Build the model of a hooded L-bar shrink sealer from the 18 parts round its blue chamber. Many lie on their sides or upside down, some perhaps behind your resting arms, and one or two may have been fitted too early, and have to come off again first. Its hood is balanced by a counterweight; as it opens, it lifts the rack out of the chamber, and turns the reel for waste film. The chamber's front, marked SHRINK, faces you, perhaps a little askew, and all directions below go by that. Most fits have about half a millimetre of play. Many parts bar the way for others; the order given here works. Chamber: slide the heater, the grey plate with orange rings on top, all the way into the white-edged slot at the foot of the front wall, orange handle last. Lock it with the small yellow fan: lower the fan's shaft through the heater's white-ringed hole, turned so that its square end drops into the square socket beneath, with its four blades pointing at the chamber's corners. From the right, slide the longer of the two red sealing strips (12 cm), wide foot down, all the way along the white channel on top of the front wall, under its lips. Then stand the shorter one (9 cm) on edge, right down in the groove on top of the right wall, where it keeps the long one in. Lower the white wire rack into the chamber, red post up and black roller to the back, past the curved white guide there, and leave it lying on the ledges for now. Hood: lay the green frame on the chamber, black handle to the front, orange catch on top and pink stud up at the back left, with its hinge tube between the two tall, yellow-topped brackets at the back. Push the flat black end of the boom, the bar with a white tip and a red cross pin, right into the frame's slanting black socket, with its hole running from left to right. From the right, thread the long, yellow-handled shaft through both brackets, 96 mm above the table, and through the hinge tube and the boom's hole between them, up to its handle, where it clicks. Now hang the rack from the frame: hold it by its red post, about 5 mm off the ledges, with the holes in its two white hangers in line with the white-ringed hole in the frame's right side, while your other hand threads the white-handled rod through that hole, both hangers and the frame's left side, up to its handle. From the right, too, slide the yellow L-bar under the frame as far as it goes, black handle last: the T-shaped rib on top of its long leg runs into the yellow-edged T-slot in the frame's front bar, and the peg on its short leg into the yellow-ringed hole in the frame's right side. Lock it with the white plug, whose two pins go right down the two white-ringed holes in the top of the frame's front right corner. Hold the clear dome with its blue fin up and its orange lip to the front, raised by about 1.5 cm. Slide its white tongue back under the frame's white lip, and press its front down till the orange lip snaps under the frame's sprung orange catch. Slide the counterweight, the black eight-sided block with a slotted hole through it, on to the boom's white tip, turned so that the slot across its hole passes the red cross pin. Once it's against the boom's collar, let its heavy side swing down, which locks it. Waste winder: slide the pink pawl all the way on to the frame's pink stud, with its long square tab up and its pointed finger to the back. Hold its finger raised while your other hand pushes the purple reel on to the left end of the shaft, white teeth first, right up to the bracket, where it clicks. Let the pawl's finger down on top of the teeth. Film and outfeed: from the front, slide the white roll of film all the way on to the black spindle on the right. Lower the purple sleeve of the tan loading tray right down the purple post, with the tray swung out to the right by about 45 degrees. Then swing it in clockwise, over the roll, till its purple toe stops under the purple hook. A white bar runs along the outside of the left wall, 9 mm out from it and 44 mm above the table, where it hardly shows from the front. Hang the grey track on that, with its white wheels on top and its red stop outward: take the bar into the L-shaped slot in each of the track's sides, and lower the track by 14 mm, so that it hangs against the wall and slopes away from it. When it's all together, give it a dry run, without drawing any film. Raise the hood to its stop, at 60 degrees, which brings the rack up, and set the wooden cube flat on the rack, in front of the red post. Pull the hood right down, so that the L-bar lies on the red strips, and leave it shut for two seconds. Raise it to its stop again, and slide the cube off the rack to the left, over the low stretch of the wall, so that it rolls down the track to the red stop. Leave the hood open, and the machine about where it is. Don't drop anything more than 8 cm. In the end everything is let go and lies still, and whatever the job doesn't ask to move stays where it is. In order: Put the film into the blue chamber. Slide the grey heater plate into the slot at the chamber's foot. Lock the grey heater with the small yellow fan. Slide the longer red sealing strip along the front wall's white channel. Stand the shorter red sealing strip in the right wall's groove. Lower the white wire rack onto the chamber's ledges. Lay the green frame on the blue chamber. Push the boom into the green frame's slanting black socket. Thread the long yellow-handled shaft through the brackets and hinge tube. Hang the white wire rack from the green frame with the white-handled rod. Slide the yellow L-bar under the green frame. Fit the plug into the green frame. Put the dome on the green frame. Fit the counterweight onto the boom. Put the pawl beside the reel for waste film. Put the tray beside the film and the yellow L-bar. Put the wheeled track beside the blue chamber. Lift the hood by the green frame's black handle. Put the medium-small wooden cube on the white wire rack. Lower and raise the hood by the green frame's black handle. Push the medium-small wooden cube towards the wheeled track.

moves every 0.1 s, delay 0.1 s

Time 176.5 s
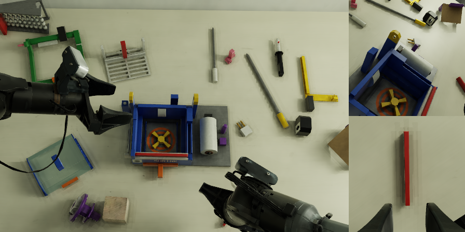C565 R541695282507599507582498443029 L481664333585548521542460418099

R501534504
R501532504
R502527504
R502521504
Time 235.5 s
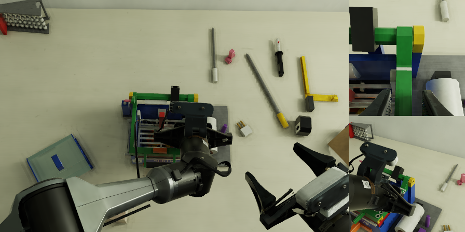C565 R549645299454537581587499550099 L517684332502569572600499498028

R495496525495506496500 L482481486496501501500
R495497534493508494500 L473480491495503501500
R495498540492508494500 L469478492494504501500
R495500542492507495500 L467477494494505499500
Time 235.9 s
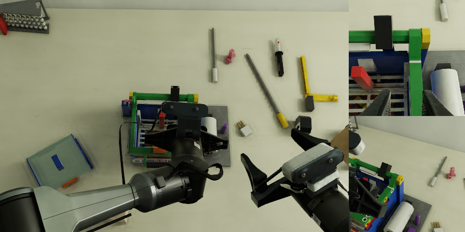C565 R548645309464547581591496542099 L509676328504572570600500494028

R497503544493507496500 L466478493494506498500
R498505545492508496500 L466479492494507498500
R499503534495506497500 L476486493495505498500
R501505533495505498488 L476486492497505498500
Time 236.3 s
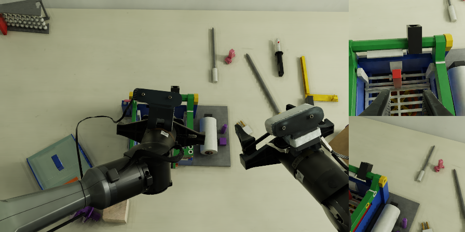C565 R548647320472556578593495536099 L500668327509574566599498488028

R504511536494506498488 L473485489498506497500
R506512542494507498494 L468482488498508496500
R503508533496505500500 L476487490498506497500
R506511532496505500489 L476488488499506496512
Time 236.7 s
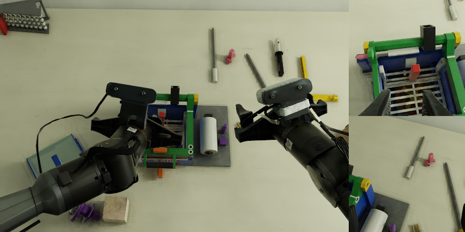C565 R550652331480563575595494530088 L490661324516574565598495481028

R509512534496506500489 L474487485501507496512
R512515539495507500494 L469484483502509495507
R509512531496505500500 L477488487501507496500
R511514530496505500488 L478489485503507496515
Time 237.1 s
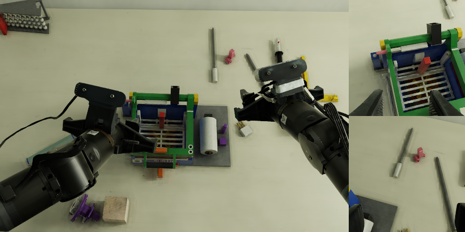C565 R554658341486569571597494524075 L480655319525572565596492472044

R513516532496505501488 L476488482505508495515
R517520536495506501494 L472486479508509494508
R513515528497505501500 L480490484506506495500
R514516527497505501488 L483492484507506496515
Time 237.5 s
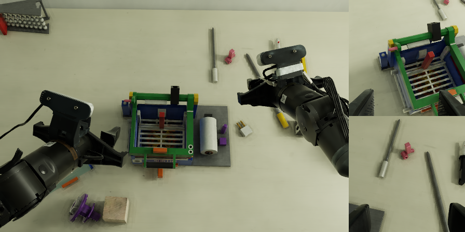C565 R558664349490573567598496519066 L472650314534566567593490464055

R517519529497505501488 L481492483509506495515
R521523532496506501494 L477491480511507495508
R516517525497505501500 L485493485508505496500
R517518523497505501489 L488495486509504497515
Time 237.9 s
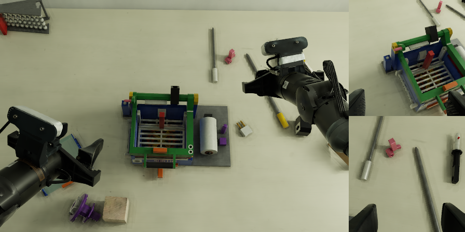C565 R564672357494577563599496514052 L464647307541556572589491456073

R520520525497505501489 L487494485511503496515
R524526527496506501494 L484496483513503497508
R518520521498505501500 L488496488510503497500
R519520520498505501488 L490496489511502497515
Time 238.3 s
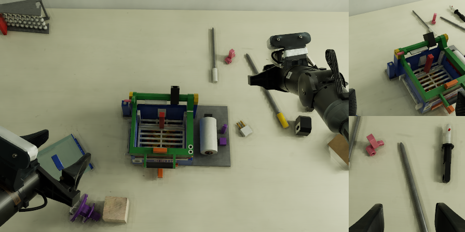C565 R569679362497581559599497509044 L459645303544545577588495452084

R522522521498506502489 L490498489512502497515
R526526523497506502494 L488498488513501497508
R521521518498505502500 L491498491510500498500
R518518515499504501500 L496498496505500498500
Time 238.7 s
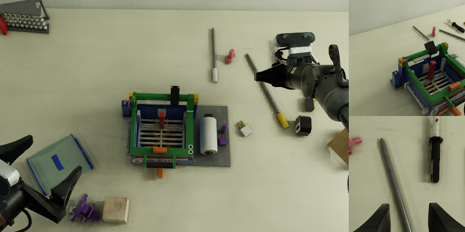C565 R576688367499584555600498504033 L455644298546534582587502450099

R516515513499504501500
R516514513500504501500
R515512511500504501500
R513510510500503501500
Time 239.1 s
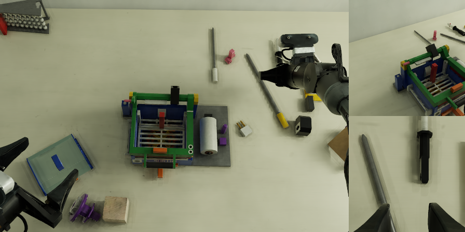C565 R580693369501585553600498501033 L455644298547532582587502450099

R510508509
R509506509
R509506508501502501500
R509506508501503501500
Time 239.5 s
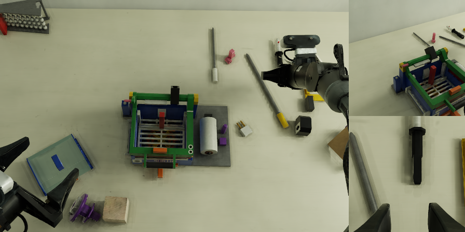C565 R582695370501585552600499500033 L455643298547532582587500450099

R510506508501503501500
R508504507
R506502506
R504500505
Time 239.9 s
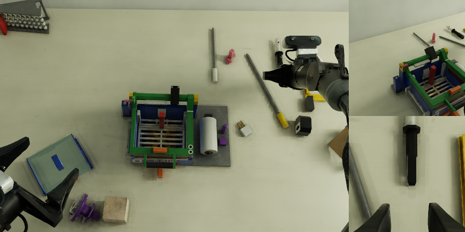C565 R583697371501586551600499499033 L455644298547532582587500450099

R504499505
R504499505
R504499505
R503499504
R502500503
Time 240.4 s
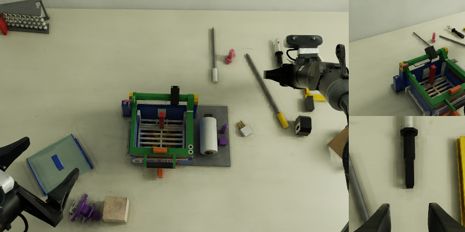C565 R584696372501585552600500498033 L455644298547532582587500450099

hold
hold
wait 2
R500506504
R500513508
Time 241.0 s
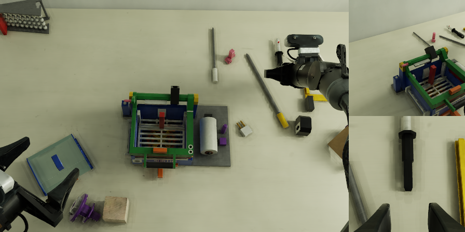C565 R584697373501585553600500498033 L455644298547532582587500450099

R500522513
R500527516
R499525515
R499520513
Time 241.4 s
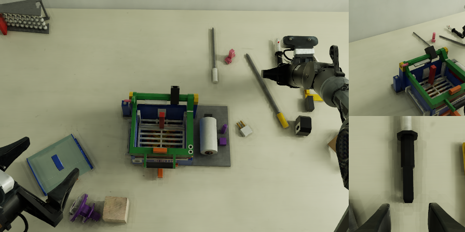C565 R585705377502585552600500498033 L455644298547532582587500450099

R499514510
R498511509
R498506506500500500485
R498502503499500500485
